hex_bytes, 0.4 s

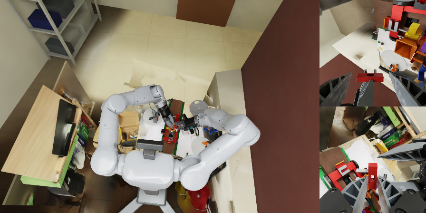R 138 1142 468, -75 66 4, -48 -58 66, 13. L 115 1141 479, 49 57 -66, 24 64 73, 61. Camera 1355, 2 88 48, 100 -2 0

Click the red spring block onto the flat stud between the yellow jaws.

800800800800800800FFF8037FF85980080080040B
